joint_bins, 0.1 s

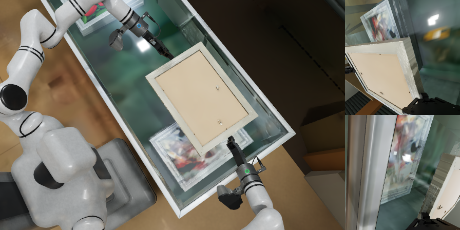R joints 47 74 -99 -42 -69 -78 -16, 492 -179 21, 32 71 -63, -27 71 65, 0. L joints -42 -75 92 51 76 77 14, 489 194 21, 36 -69 -63, 27 72 -64, 0. Camera 254 -167 919, 12 19 -97, 83 -55 0

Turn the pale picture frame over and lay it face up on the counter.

126 129 131 129 129 127 127 0 128 127 126 125 127 130 130 0
